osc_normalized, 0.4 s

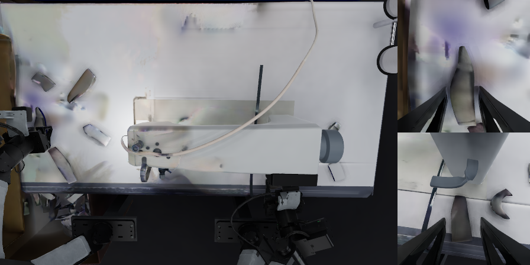R 170 -309 35, 64 8 -76, 14 -99 0, 58. L 322 405 14, 25 1 -97, 8 -100 1, 52. Camera 480 -88 857, -19 2 -98, 0 -100 -2

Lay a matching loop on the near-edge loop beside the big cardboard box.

[0.000, 0.000, 0.000, 0.000, 0.000, 0.000, -0.17, 0.002, 0.003, 0.005, 0.002, -0.003, -0.006, 0.16]
